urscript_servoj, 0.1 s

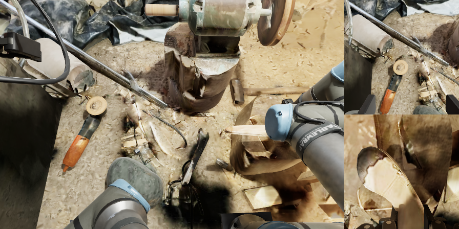R joints -93 -79 -136 -55 92 78, 332 -387 291, -1 0 -100, -99 -16 1, 32. L joints -47 -54 -110 -85 73 41, 375 299 620, 48 1 -88, -3 -100 -3, 88. Camera 79 4 942, 44 -2 -90, -4 -100 1
servoj([-1.6261, -1.3762, -2.3719, -0.9596, 1.5987, 1.3535]) # right
rq_move(160) # right
servoj([-0.8183, -0.9370, -1.9136, -1.4775, 1.2741, 0.7219]) # left
rq_move(0) # left

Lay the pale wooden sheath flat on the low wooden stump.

servoj([-1.8136, -1.4769, -2.3263, -0.9021, 1.5986, 1.3710]) # right
rq_move(254) # right
